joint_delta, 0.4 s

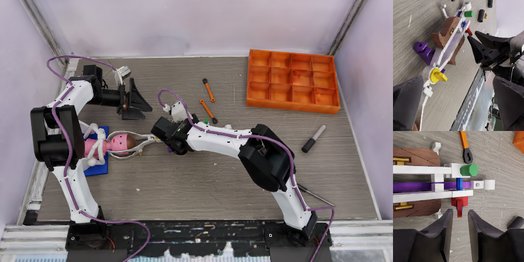R joints 56 122 90 -44 51 26, 331 -24 71, 73 -29 -62, 15 -82 56, 21. L joints 3 118 87 -47 65 3, 389 175 130, 14 -90 -40, -21 -43 88, 89. Camera -162 -9 962, 49 1 -87, -1 -100 -2

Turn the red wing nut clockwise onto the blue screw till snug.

R494503497503488494501 L500500499501500500501
